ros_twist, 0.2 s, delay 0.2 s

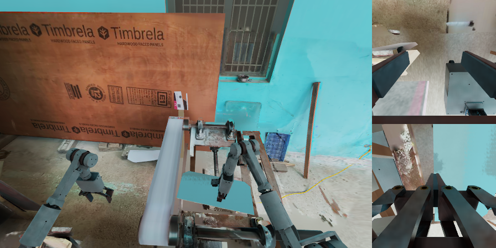R 555 -140 781, -1 6 -100, 98 -18 -2, 0. L 532 400 773, 4 1 -100, -2 -100 -1, 78. Base. Camera 112 -3 1541, 80 3 -60, 3 -100 0

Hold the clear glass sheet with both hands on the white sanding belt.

right_twist: {linear: {x: 0.006, y: 0.015, z: 0.017}, angular: {x: 0.02, y: -0.23, z: -0.04}}
right_gripper: {position: 0.041}
left_twist: {linear: {x: 0.000, y: 0.000, z: 0.000}, angular: {x: 0.00, y: 0.00, z: 0.00}}
left_gripper: {position: 0.078}
cmd_vel: {linear: {x: 0.000, y: 0.000}, angular: {z: 0.00}}
